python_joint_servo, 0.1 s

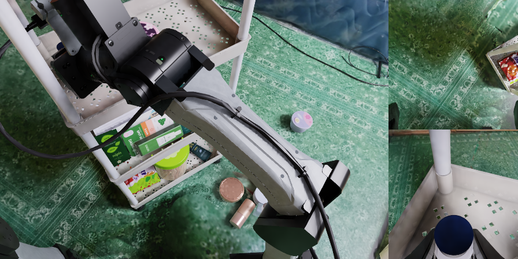R joints 51 103 125 -51 1 1, 312 158 589, 55 67 -49, 77 -64 -1, 29. L joints 41 90 110 -89 18 36, 269 395 489, 46 -1 -89, 2 -100 2, 98. Camera -35 -34 945, 49 -2 -87, -4 -100 0
right.servo_j([0.898, 1.804, 2.189, -0.892, 0.018, 0.021])
right.gripper.move(0.029)
left.servo_j([0.715, 1.572, 1.916, -1.554, 0.313, 0.636])
left.gripper.move(0.098)

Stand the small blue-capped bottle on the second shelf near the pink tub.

right.servo_j([0.893, 1.824, 2.166, -0.908, 0.014, 0.018])
right.gripper.move(0.026)
